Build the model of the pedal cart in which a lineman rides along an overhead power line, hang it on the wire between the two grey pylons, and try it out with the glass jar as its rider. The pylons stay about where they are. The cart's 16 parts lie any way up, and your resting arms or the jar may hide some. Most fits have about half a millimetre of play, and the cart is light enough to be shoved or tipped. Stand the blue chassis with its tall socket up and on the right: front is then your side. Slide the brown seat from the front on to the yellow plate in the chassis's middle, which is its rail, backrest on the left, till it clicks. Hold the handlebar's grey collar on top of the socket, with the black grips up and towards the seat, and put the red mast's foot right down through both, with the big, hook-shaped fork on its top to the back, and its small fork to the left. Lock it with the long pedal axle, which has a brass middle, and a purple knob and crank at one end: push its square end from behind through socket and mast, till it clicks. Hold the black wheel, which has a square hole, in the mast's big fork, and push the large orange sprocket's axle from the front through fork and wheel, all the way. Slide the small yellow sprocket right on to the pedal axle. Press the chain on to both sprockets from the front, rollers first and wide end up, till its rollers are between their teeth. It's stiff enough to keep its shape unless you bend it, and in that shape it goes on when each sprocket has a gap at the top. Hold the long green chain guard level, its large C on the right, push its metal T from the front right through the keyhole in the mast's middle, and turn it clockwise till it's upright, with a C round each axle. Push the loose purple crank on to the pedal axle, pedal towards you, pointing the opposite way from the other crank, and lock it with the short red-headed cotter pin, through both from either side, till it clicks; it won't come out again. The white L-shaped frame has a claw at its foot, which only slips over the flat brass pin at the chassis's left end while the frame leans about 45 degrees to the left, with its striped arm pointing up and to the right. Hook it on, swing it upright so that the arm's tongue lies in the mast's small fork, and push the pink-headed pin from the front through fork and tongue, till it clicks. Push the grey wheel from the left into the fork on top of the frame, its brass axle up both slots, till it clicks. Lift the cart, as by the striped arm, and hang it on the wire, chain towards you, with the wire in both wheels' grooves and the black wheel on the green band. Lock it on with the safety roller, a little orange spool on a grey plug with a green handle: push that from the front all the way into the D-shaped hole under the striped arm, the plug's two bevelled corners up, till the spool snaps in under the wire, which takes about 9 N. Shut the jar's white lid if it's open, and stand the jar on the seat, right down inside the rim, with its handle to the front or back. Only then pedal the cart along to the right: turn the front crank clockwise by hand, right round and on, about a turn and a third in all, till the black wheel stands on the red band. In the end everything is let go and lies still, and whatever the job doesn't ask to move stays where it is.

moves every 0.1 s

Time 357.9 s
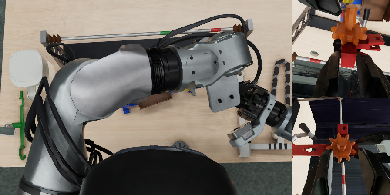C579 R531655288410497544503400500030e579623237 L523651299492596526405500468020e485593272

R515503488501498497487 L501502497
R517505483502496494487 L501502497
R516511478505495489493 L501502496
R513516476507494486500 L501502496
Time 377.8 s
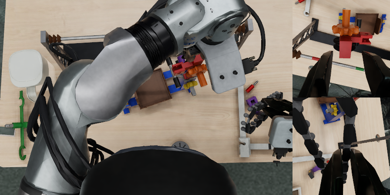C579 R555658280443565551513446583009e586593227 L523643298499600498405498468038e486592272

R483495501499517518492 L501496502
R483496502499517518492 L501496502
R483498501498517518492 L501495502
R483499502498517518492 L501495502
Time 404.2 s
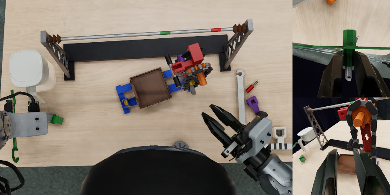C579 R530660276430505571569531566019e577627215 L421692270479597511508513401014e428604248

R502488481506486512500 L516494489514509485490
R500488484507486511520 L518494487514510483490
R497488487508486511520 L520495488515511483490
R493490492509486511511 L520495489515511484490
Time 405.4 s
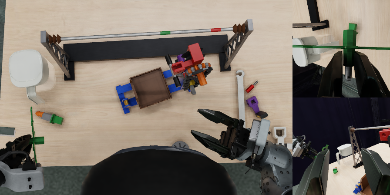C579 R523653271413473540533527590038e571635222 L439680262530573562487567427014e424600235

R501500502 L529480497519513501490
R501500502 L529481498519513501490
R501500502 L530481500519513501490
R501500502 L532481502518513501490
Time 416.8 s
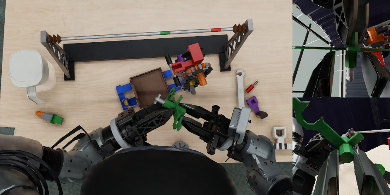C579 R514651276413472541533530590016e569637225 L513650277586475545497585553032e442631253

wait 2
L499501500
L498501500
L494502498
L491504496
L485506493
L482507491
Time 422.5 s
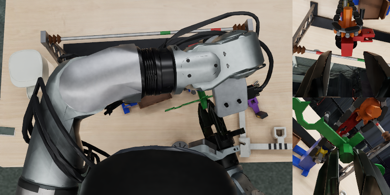C579 R531671283470499595568429521016e561639210 L524643297491596526404499471042e483595273

R499501497 L500497502
R498501498 L500497501
R498501498 L500498501
R499501497
R499501497
R498501497
R498501498
R499501498
R499501497
R499501498
R498501498
R499501497
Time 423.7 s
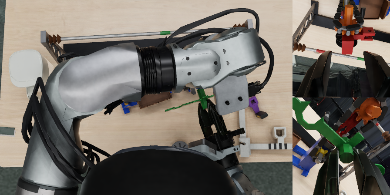C579 R531671283470499595568429521016e561639210 L524643297491596525405500470042e483595273

R499501497
R498501498
R498501498
R499501497
R499501497
R499501498
R498501498
R499501497
R499501497
R499501498
R499501498
R498501497
R498501497
R499501498
R499501498
R499501497
R499501497
R499501498
R499501498
R499501497
R498501497
R499501498
R499501498
R499501498
R499501497
R498501498
R499501498
R499501497
R499501497
R499501498
R499501498
R499501497
R499501497
R498501498
R499501498
R499501498
R499501497
R498501497
R499501498
R499501498
R499501497
R499501497
R499501498
R499501498
R499501498
R499501497
R497501502500499501490 L499507502
R496500506 L498514504500499500500
R497501505 L498513503
R498501503 L498513503e503499499
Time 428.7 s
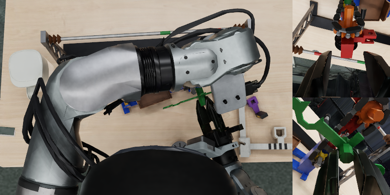C579 R530670285468498595567429521016e561640211 L524645298492597525405500469042e483596273

R499502504 L499513503e504497499
R498501504 L498514502
R499501504 L498513501
R499501503 L498511501
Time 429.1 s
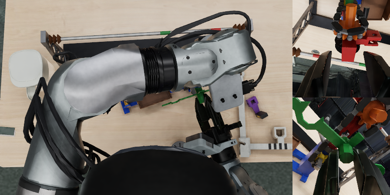C579 R529670286468498595567429521016e560640212 L524648299492596526405500468042e483595273

R499501503 L498511501
R500501503 L498510501
R500501502 L499509501e504498499
R500501502 L499508501e504497498
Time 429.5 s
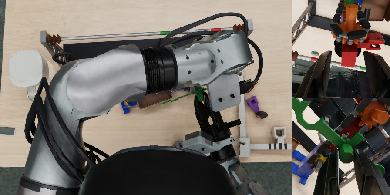C579 R529670287468498595567429522016e560640213 L524651300492596526405500469042e484596273

L498506500
L498505499
L499503499499499501460
L499502500499499501460
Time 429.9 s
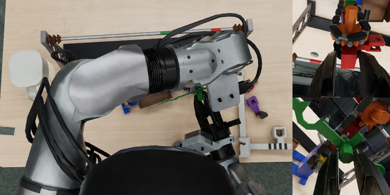C579 R529670287468498595568430521016e560640213 L523652300492597525405500468024e484596273

L499502500500500501472
L499502500500500501480
L499502500500500501480
L499502500500500501480
L499502500
L499502500
L499502500
L499502500
L499502500
L499502500
L499502500
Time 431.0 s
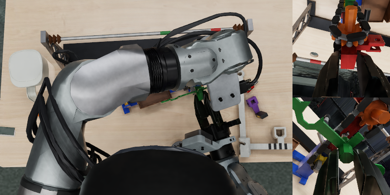C579 R529671287469498595568430521016e560640213 L524652300491597524405500468020e485596273

L499502499
L498502499
R501500500500499500490 L499502500
R501500501500498500490 L499502500
R501500502 L498502500
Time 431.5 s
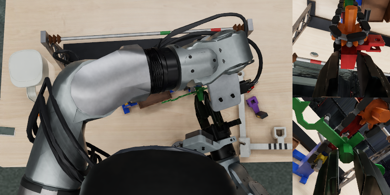C579 R529671287468499595568430522016e560640213 L524652300491597525405499468020e485596273

R500499503 L498502500
R499499503 L499502500
R499499503 L498502500
R500499503 L498502500
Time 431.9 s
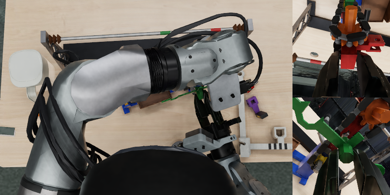C579 R529671288467499594568430523016e560641214 L524652300491597525405499468020e485596273

R500499503 L498502500
R499499503 L498502500
R499499504 L499502500
R499499504 L499502499
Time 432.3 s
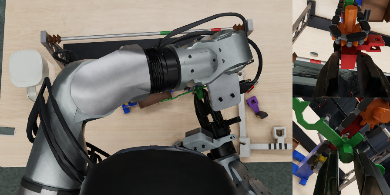C579 R529671288467499594568430523016e560641214 L523652300491596525405500468020e485596273

R499499505 L499501499
R498499506 L499501499
R498499506 L499501499
R498498507 L500501498
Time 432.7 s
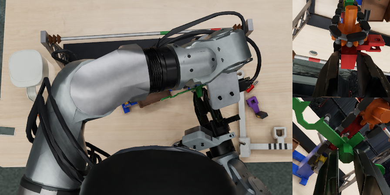C579 R528671289467499594568430523016e560641215 L523652301491596525406500466020e484596273

R498498507 L501501497
R498498507 L502501498
R500500500 L502501497
R500500500 L502501496
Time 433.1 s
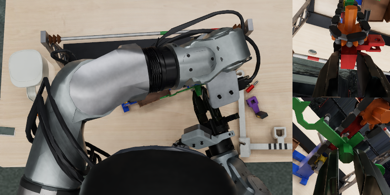C579 R528671290467499594568430523016e560641215 L523652301491596526406500466020e484596273

L503501495
L503501496
L503501496
R501498500501498499490 L503501496
R502497500502496499490 L503501495
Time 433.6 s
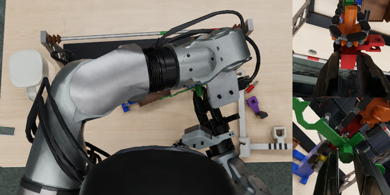C579 R528671290467499594568430523016e560641215 L523652301491596526406500466020e484596273

R501497500502496499490 L503501495
R499498500501497500490 L503501495
L503501496
R499499501 L503501496
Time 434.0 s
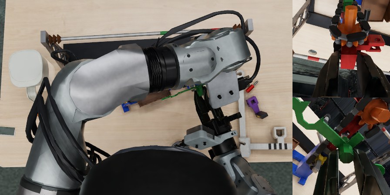C579 R529671290465498593567430524016e561641216 L523652301491596526406500466020e484596273

R499499501 L503501496
R499499502 L502501496
R499499502 L502501496
R499499502 L502501496
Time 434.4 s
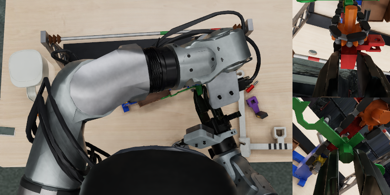C579 R528671290464498593567429524016e561641216 L523652301491596526406500466020e484596273

L502501497
R499499502 L502501497
R499499502 L502501497
R499500502 L502501497
R499499502 L502501497
R499499502 L501501498
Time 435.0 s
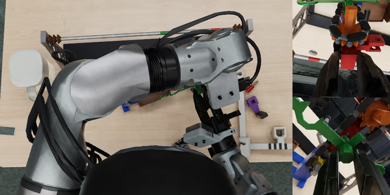C579 R528671291464498593566429524016e561641217 L523652301491596526406500467020e485596273

R499499502 L501501498
R499500502 L501501498
R499499502 L501501498
L501501498
L501501498
L501501498
L501501498
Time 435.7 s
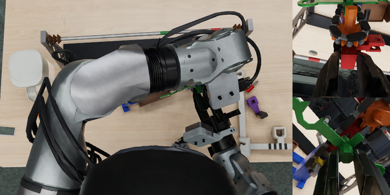C579 R528671291464498593566429524016e561641217 L523652301491596526406500467020e485596273

L501501498
L501501498
L501501498
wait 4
R500500500500501501490
R499500501
R499500502
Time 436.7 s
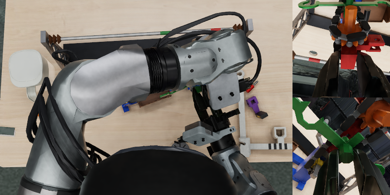C579 R528670292464498593567430524016e560641217 L523652300491596526406500467020e485596273

R499500503
R499500503
R498500504
R498500504
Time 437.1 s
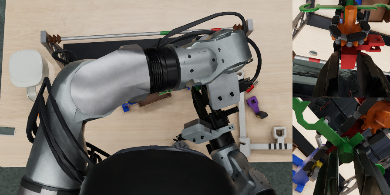C579 R527670293464498593567430524016e560642218 L523652300491596525406500467020e485596273

R498500504
R498500504
R500500500
R500500500
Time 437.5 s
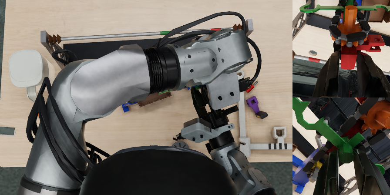C579 R527670293464498593567430524016e560642218 L523652300491596526406500466020e485596273

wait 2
R499500500498500504490
R500501500497500508490
R500501500495500515490
R500501500493500519490
